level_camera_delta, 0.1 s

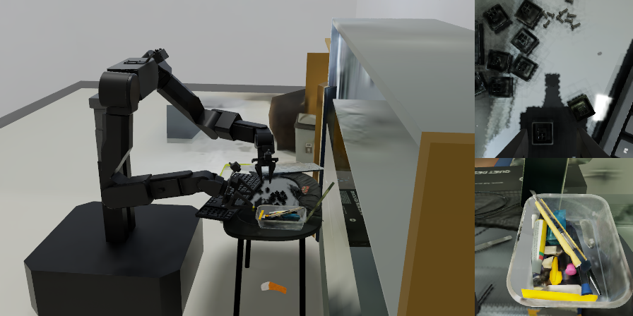R 45 714 1546, 93 35 -9, -10 0 -100, 99. L 114 761 1813, 4 90 -44, -100 0 -8, 30. Camera 802, 0 34 94, 100 0 0

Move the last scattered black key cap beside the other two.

R499502500500500500499 L501502504501501500501
